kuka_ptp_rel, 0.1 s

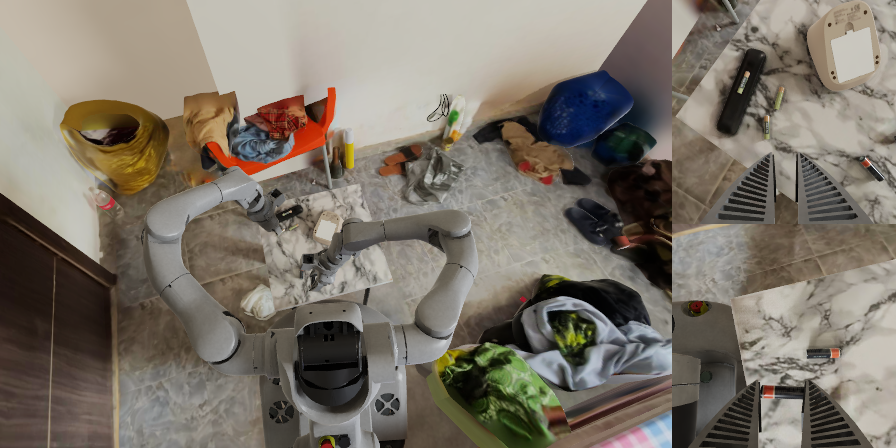R joints 29 -36 -103 -122 75 -59 -3, 341 54 58, 2 34 -94, 100 -6 0, 47. L joints -58 40 128 -91 -102 55 -2, 536 186 117, 12 -12 -99, -70 -71 0, 24. Camera -164 -7 1408, 48 -3 -87, -6 -100 -1

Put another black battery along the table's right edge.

R: PTP_REL {A1 0.02, A2 -0.14, A3 -0.03, A4 -0.04, A5 -0.22, A6 0.06, A7 0.18}
R: GRIP(2.8)
L: GRIP(26.1)
